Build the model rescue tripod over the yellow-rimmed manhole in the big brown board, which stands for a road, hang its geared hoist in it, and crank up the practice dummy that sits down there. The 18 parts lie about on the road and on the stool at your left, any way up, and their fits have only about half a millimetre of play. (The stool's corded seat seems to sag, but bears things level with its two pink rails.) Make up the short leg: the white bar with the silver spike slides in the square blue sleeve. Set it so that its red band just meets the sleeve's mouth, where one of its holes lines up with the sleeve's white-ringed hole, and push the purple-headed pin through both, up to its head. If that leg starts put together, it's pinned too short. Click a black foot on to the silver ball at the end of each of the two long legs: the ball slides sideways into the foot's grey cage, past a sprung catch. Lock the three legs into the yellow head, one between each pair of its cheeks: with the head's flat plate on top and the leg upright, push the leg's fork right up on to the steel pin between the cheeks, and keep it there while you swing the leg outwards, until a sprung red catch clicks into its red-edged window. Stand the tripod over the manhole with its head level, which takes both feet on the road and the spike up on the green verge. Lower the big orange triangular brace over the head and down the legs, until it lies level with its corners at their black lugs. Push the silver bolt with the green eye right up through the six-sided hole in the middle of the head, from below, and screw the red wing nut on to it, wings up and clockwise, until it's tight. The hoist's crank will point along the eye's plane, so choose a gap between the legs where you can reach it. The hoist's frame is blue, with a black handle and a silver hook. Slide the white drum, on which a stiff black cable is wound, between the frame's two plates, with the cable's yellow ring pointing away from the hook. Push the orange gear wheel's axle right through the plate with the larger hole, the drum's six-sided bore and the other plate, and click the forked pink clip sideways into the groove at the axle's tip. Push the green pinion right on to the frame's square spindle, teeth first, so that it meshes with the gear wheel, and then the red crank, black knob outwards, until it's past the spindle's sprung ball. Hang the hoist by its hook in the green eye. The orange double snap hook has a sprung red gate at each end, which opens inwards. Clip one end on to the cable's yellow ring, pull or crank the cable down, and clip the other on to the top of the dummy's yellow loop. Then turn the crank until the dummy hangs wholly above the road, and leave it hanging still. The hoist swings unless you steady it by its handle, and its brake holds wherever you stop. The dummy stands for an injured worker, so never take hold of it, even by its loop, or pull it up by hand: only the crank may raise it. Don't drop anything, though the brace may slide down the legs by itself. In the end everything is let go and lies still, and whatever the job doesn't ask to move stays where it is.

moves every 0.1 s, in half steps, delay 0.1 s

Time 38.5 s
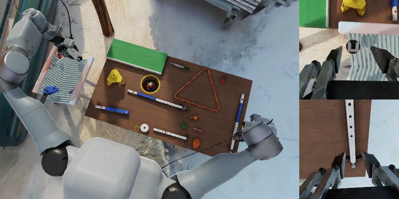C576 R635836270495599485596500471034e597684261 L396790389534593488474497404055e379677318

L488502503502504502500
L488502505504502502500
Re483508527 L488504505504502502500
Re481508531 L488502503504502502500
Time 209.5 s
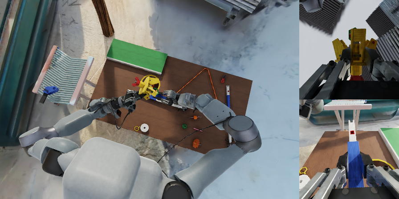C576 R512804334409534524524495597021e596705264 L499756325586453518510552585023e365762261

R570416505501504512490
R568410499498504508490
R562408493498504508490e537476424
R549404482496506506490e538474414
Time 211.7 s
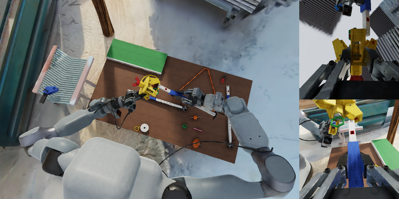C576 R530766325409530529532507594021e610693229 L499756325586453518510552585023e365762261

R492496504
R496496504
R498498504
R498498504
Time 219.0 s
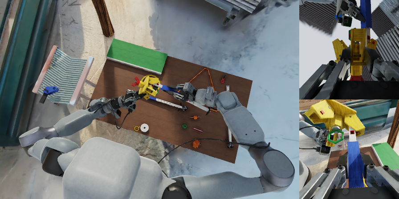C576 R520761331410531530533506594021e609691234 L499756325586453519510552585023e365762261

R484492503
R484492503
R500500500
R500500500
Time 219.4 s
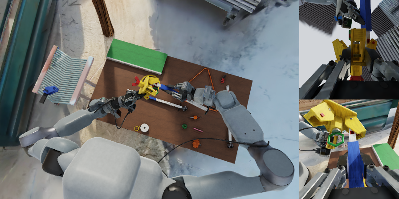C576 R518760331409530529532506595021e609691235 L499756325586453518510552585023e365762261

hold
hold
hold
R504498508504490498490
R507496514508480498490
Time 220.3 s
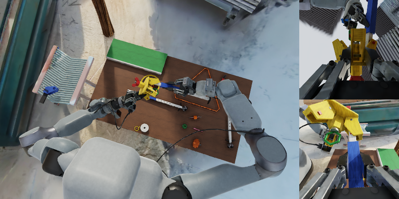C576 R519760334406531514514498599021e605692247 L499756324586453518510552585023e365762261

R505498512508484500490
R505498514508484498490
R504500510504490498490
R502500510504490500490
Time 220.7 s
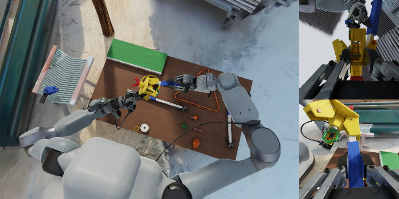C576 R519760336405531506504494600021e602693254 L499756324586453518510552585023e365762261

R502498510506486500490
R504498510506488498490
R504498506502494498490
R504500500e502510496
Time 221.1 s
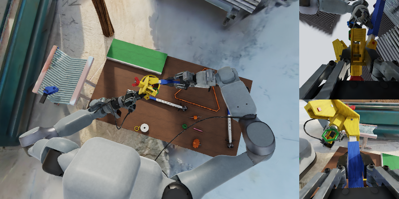C576 R519760338405531500497492600021e600694259 L499756325586453518510552585023e365762261

R506500500e506510492
R506498498
R506498498
R506498498
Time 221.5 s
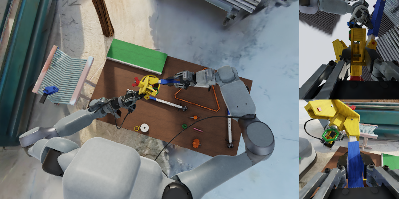C576 R519760338405531500497492600021e601695258 L499756325586453518510552585023e365762261

R506498498
R506498498
R504500500
R504500500
R506500498500504500490
R508502498498510498490
R510502498496508498490
R508502498
R508502502
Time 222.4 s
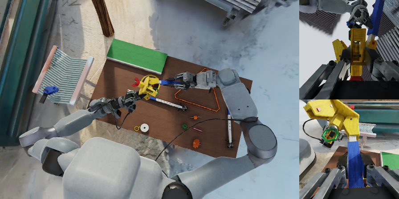C576 R520760337405532502500493600021e602695256 L499756324586453518510552585023e365762261

R508502502
R508502502
R506502502
R506502502
R506502502
R506502502
R506502502
R506502502500502500516
R506502502500502500516
R506502502500502500514
R498502498500500500505
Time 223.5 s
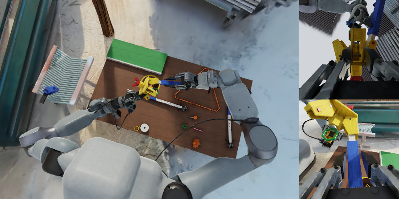C576 R521760338405532504502493600034e602695255 L499757324586453518510552585023e365762261

hold
R498502498
R496500496
R496500496
R496502496
R498502496
R498502496
R496502496
R496502496
R496502496
R496502496
R496502496
hold
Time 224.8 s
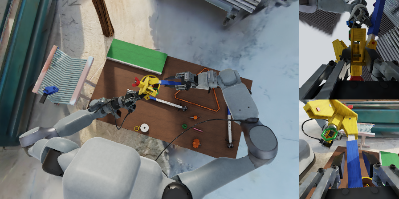C576 R521760338405532504502493600035e602695255 L499757324586453518510552585023e365762261

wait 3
R528490499
R556480497
R570476505
R542484508 L487506525492498506490
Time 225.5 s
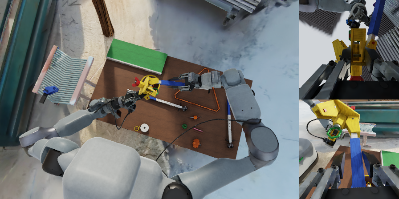C576 R529758336405532503501494600035e603694254 L499757325587454519510553584023e363761261

R516492507 L472514549483494513490
R504496504 L465516558481492515490
R502496504 L466516552479492513490
R502496502 L466516554479490513490
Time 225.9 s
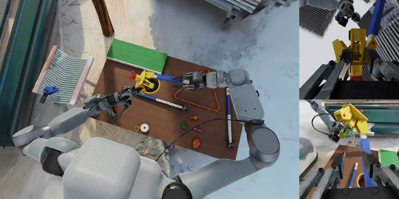C576 R530758337405532503501493600035e603694253 L493760336589464529500564577023e359756262

R502496502 L468516551481492515490
R502496502 L468516551481492515490
R502496502 L466516554479492515490
R502496502 L468516551479492513490
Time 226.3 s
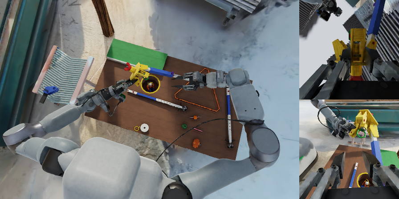C576 R530758337405532503501493600035e603694253 L486764348589479540488574566023e353748264

L468516553481492513490
L468516553481492515490
L466514556481492515490
R494530502498504492500 L481504531488496509490
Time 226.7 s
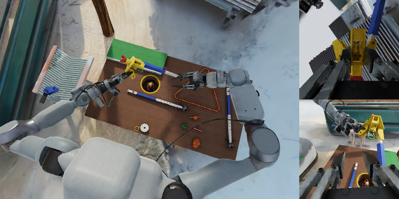C576 R530757337405532504501493600035e603694253 L478768360588495547476581553023e350742266

R486560503495506484500 L496500506
R482566493493506484500 L504500494e502508494
R478566493495506484500e500504500 L502502496e502508494
R478570495495506482500
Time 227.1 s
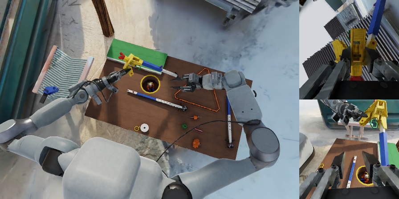C576 R528771338411544509507495600035e603694254 L478768361588497548475582552023e349740266

R480564493493504486500 L502502498
R480566493493504486500 L504502498
R480574495493506482500 L504502498
R478568491493506484500 L502502498
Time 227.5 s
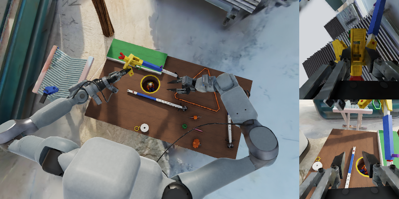C576 R526782339416553511511497599035e602694255 L478768361588496548475582552023e349741266

R478566491495506484500
R480574491493506482500
R477568489493504484500
R478568491493504484500
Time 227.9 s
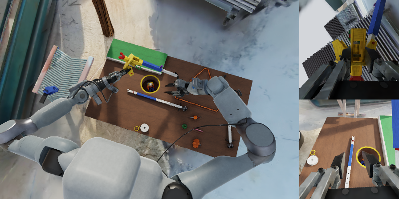C576 R522797338424564514516498599035e600695259 L478768361588497548475582552023e349741266

R480572493493506482500
R480570491493504484500e489518521
R479570489495504484500e487520523
R478572495495508482500
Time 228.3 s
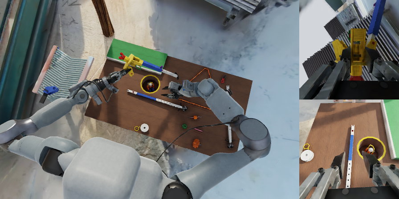C576 R519810339434573515522499598035e597697264 L478768361588497548475582552023e349741266

R478564491493506484500
R479568489493504484500
R484570493495506482500
R482566491495504484500
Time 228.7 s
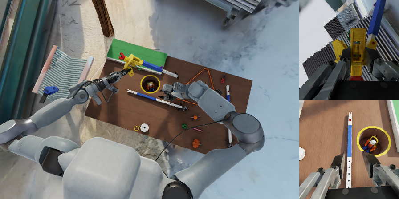C576 R516822339442580516526500597035e594700268 L478768361588497548475582552023e349741266

R488540491496502492500
R492534492496502492500
R498536500498504490500e479500525
R490536496498502492500e475500527
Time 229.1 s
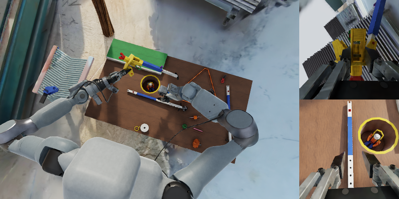C576 R514829338447584515528500596035e590702273 L478768361588497548475582552023e349741266

R496530496498502492500
R500522498498502494500
R498520496498502496500
R498518496
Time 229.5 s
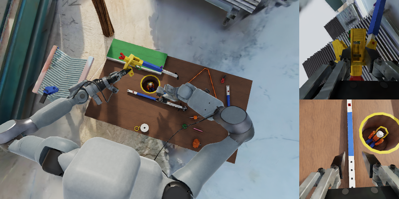C576 R513833338451586515529500596035e587702276 L478768361588497548475582552023e349741266

R498516496500500496500e485494517
R498516498e481490519
R500512498500500496500
R502514500498502496500
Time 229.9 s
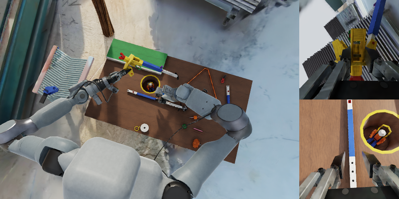C576 R513835338452587515530500595035e585702279 L478768361588497548475582552023e349741266

R500510498
R498506498
R500504496
R500504496
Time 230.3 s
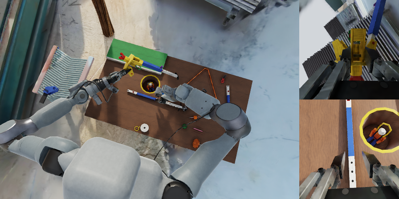C576 R513837337453587515530500595035e584702279 L478768361588497548475582552023e349741266

R500504496
R500504496
R500504496
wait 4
R496504500500500498500
R494508500
R490508498500500498500
R492510500
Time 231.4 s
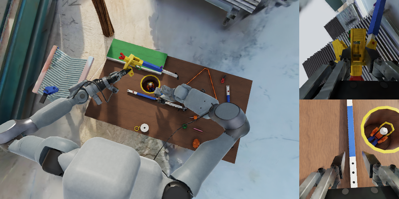C576 R512838337455588515530500595035e583703281 L478768361588497548475582552023e349741266

R492508500500502498500
R492508500e483492515
R492508502e481492517
R494510502
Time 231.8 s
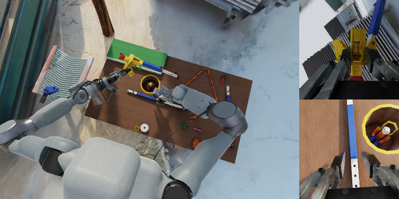C576 R510840337455588515531500595035e581703282 L478768361588497548475582552023e349741266

R498510506
R494510506
R494510504
R494508506
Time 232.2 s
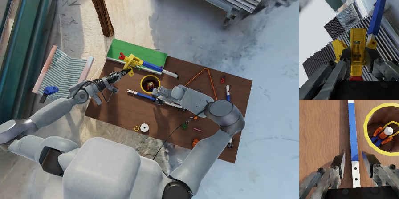C576 R509843337456589515531500595035e578704284 L478768361588497548475582552023e349741266

R494508506e485498513
R494510506e483498515
R498510506
R498510508
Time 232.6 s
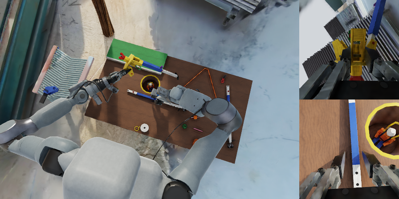C576 R508844338456588515531500595035e576705286 L478768361588497548475582552023e349741266

R494510506
R494508504
R496504504502500500465
R498500504502500500465
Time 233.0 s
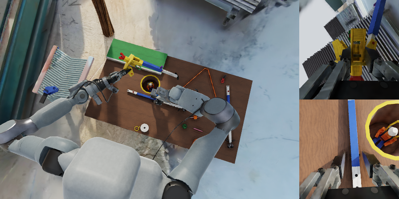C576 R507846338456589515531500595026e575706286 L478768361588497548475582552023e349741266

R498498502500500500475
R498498502500500500487
R498498502500500500487
R500498502500500500487
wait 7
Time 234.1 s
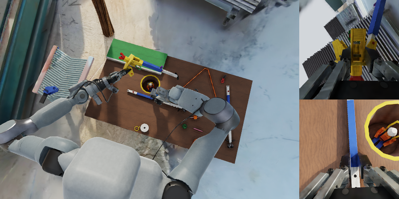C576 R507846338456589515531499595014e575706286 L478768361588497548475582552023e349741266

hold
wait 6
R502458500504500502490
R504416500506502504490
R512404501517504511490
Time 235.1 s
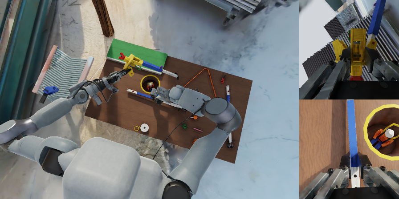C576 R508839339456588518532497595014e579702283 L478768361588497548475582552023e349741266

R516414499525506517490
R522424489525508519490
R520424491525508519490
R520424493527508521490
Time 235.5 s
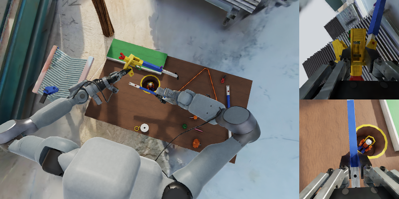C576 R513819341446575539539482590014e593694269 L478768361588497548475582552023e349741266

R522424493527508521490e560498415
R522424493525510519490e554502413
R520420497527510519490
R518420497529508521490
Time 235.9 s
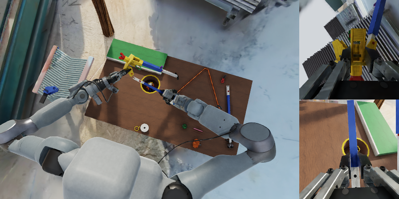C576 R518806341441560554547472584014e602693255 L478768361588497548475582552023e349741266

R522422497527508521490
R512458493515506511490
R502488494
R494498494
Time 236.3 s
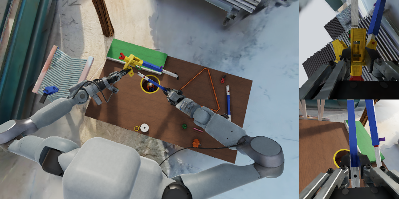C576 R521796341438548563553466578014e606694246 L478768361588497548475582552023e349741266

hold
hold
hold
hold
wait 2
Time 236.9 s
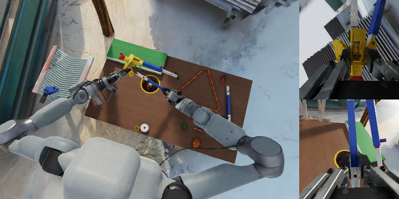C576 R520796341438548563553466578014e606694246 L478768361588497548475582552023e349741266

hold
R496504500498500502490
R492506500496498502490
R492506500
R492502506498500502490
R488502505
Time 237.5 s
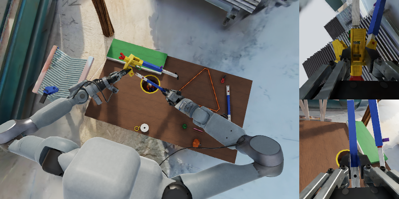C576 R519797341437548561553469579014e605694247 L478768361588497548475582552023e349741266

R486498505
R488494507
R488494505
R492496502
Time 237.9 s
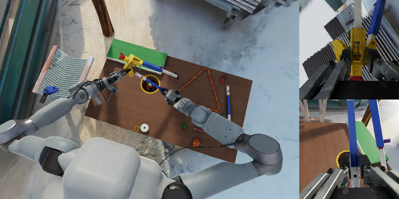C576 R517797342437548561553469579014e605694248 L478768361588497548475582552023e349741266

R496498502
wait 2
R496498502500498502490
R496496502
hold
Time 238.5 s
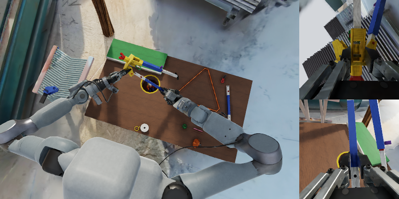C576 R517796342437548561553469579014e605694248 L478768361588497548475582552023e349741266

hold
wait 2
R500500502
hold
hold
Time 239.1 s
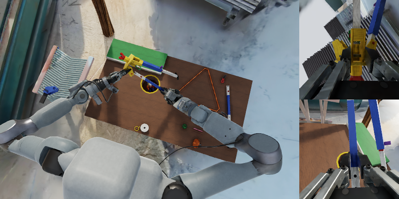C576 R516796342436548561553469579014e605694249 L478768361588497548475582552023e349741266

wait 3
R498500500
R496498502
R494498502
R494498502
R496498500
R494498500
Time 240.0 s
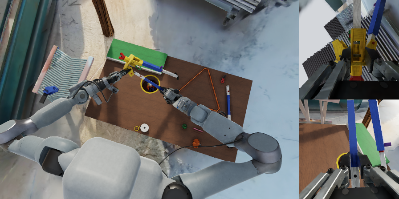C576 R516796342436548561553469579014e605694249 L478768361588497548475582552023e349741266

R494496500
R494496502
R492496500
R492496500500502500490
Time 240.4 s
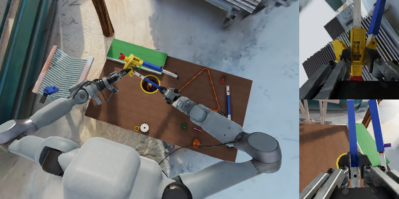C576 R515795343436548561553469579014e604694250 L478768361588497548475582552023e349741266

R494496500
R494496500
R496498500
R496498500
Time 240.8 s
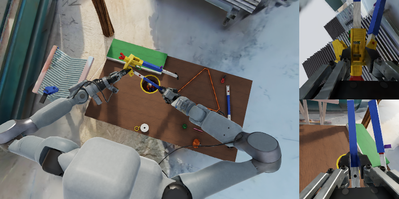C576 R514795343437548561554470579014e604694250 L478768361588497548475582552023e349741266

hold
hold
hold
R496496502
R492494504
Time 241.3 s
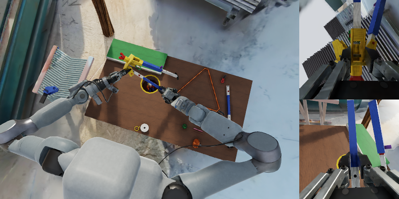C576 R514795343437548561554470579014e604694250 L478768361588497548475582552023e349741266

R492494502
R490494502
R488494503
R488494503
